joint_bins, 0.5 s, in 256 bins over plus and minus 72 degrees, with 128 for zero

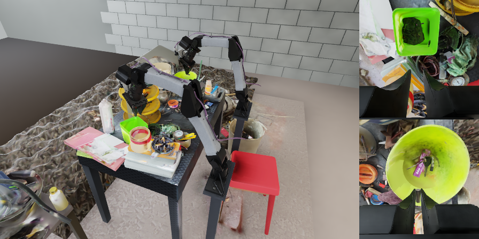R joints -6 107 103 -58 3 5, 428 -361 183, 46 -11 -88, -20 -98 1, 9. L joints -4 119 128 -75 10 20, 448 260 216, 40 -20 -89, -44 -90 0, 22. Camera -94 985 807, 32 -74 -58, -92 -39 -1

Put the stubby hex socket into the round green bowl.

122 134 107 157 126 124 0 128 128 128 128 128 128 63
